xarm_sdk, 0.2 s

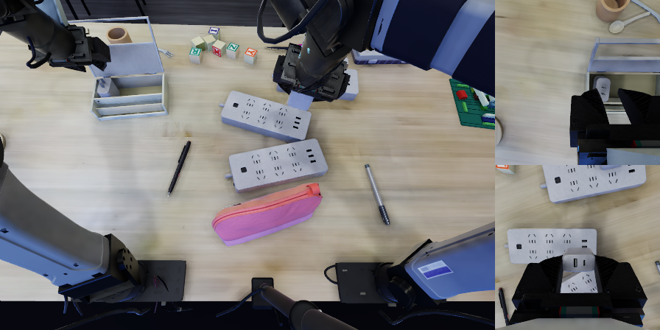R 354 -80 137, 41 -10 -91, -30 -95 -3, 48. L 437 383 110, 46 8 -88, 13 -99 -2, 38. Camera 16 41 522, 40 -2 -91, 1 -100 3
right.set_servo_cartesian([353.6, -79.6, 136.7, -177.9, -24.8, -18.5])
right.set_gripper_position(423)
left.set_servo_cartesian([437.4, 383.0, 110.3, -178.8, -27.9, 7.2])
left.set_gripper_position(337)

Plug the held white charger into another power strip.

right.set_servo_cartesian([369.5, -74.0, 120.6, -180.5, -28.2, -17.1])
right.set_gripper_position(268)
left.set_servo_cartesian([434.1, 381.2, 100.1, -178.7, -25.4, 7.1])
left.set_gripper_position(333)
